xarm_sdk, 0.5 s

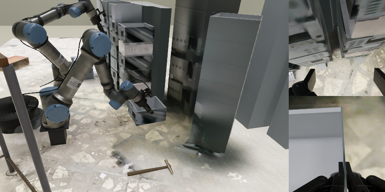R 633 -226 134, 63 11 -77, 11 -99 -5, 5. L 374 307 565, 49 1 -87, -2 -100 -2, 88. Camera 244 -1444 910, 23 86 -45, 97 -24 3
right.set_servo_cartesian([632.8, -226.2, 133.7, -176.4, -39.5, 3.9])
right.set_gripper_position(45)
left.set_servo_cartesian([374.0, 306.6, 564.8, -179.0, -29.1, -1.5])
left.set_gripper_position(850)

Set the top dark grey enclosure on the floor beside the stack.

right.set_servo_cartesian([632.6, -226.0, 95.7, -178.4, -39.9, 5.2])
right.set_gripper_position(0)
